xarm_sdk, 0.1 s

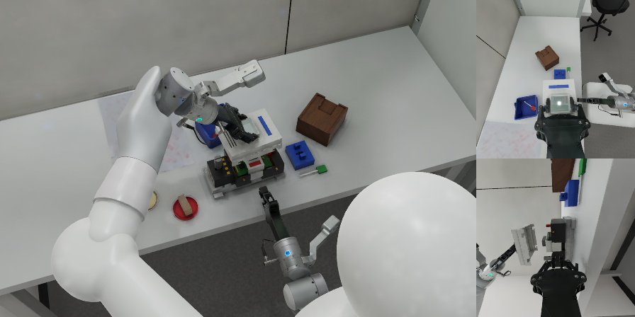R 455 14 58, 100 4 0, 0 0 -100, 11. L 555 32 210, 9 -64 -77, -99 -13 -1, 52. Camera -76 235 1119, 51 -15 -84, -28 -96 0
right.set_servo_cartesian([454.9, 13.7, 58.0, -89.8, 0.1, -88.0])
right.set_gripper_position(129)
left.set_servo_cartesian([555.3, 31.6, 209.5, -179.6, -40.0, -82.7])
left.set_gripper_position(625)

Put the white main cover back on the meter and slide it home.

right.set_servo_cartesian([454.9, 13.7, 58.2, -89.8, 0.1, -88.0])
right.set_gripper_position(136)
left.set_servo_cartesian([555.6, 25.3, 186.6, -179.7, -39.9, -84.8])
left.set_gripper_position(139)
